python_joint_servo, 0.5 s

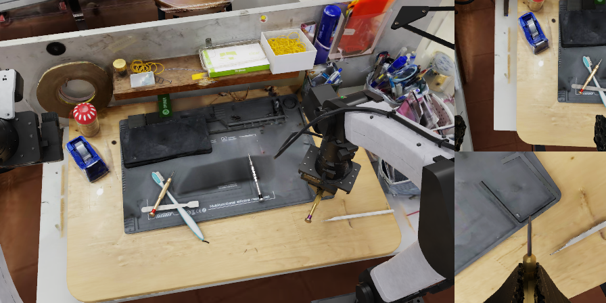R joints 8 86 56 -62 0 47, 233 -207 70, -4 0 -100, -64 -77 2, 10. L joints 13 77 100 -85 6 11, 273 285 313, 47 0 -89, 0 -100 0, 94. Camera -105 56 813, 53 -11 -84, -19 -98 0
right.servo_j([0.141, 1.507, 0.980, -1.078, -0.002, 0.821])
right.gripper.move(0.010)
left.servo_j([0.221, 1.344, 1.742, -1.486, 0.103, 0.188])
left.gripper.move(0.094)

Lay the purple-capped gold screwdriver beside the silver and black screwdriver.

right.servo_j([0.330, 1.733, 1.190, -1.061, -0.012, 0.719])
right.gripper.move(0.003)
